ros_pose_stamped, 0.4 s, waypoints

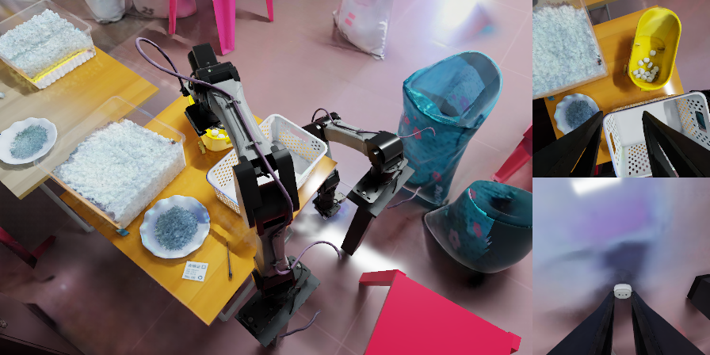R 146 -264 -471, -14 3 -99, -99 8 14, 20. L 368 78 244, 41 -8 -91, -20 -98 -1, 49. Camera -156 429 961, 36 -39 -84, -74 -68 0
right_pose: {position: {x: 0.1459, y: -0.2635, z: -0.4710}, orientation: {x: 0.676, y: -0.733, z: -0.059, w: 0.039}}
right_gripper: {position: 0.0201}
left_pose: {position: {x: 0.3679, y: 0.0781, z: 0.2439}, orientation: {x: 0.971, y: -0.100, z: 0.214, w: 0.018}}
left_gripper: {position: 0.0487}

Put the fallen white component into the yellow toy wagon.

right_pose: {position: {x: 0.1853, y: -0.2737, z: -0.4585}, orientation: {x: 0.678, y: -0.733, z: -0.037, w: 0.024}}
right_gripper: {position: 0.0182}
left_pose: {position: {x: 0.3678, y: 0.0783, z: 0.2441}, orientation: {x: 0.972, y: -0.099, z: 0.212, w: 0.019}}
left_gripper: {position: 0.0491}
